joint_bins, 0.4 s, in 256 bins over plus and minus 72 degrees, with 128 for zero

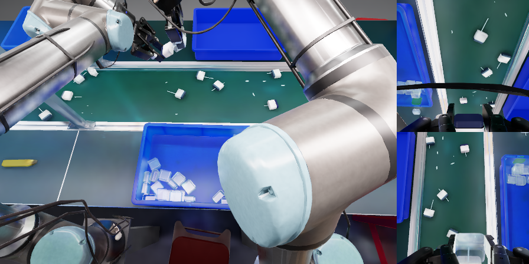R joints 116 -60 49 -75 -99 -63, 569 60 341, -1 -18 -98, -100 0 1, 44. L joints 74 -78 96 -120 -128 70, 570 132 288, 0 -64 -77, 100 0 -1, 43. Camera 74 -7 765, 41 2 -91, 2 -100 -1

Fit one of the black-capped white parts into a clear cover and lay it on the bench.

128 128 128 128 128 128 9 128 128 128 128 128 128 8
